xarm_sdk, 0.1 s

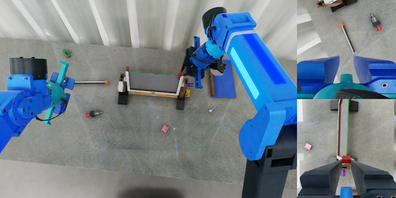R 473 -107 192, 6 38 -92, 100 -3 5, 17. L 370 245 233, 54 0 -84, -79 35 -50, 26. Camera 138 -2 750, 38 2 -92, 4 -100 0
right.set_servo_cartesian([473.0, -106.9, 192.1, 176.8, -22.5, 89.5])
right.set_gripper_position(174)
left.set_servo_cartesian([370.3, 244.8, 233.3, -149.3, 10.7, -107.7])
left.set_gripper_position(263)

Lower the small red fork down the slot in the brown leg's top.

right.set_servo_cartesian([463.6, -143.2, 173.9, 179.0, -16.4, 87.8])
right.set_gripper_position(28)
left.set_servo_cartesian([370.2, 244.7, 233.0, -149.3, 10.7, -107.6])
left.set_gripper_position(255)
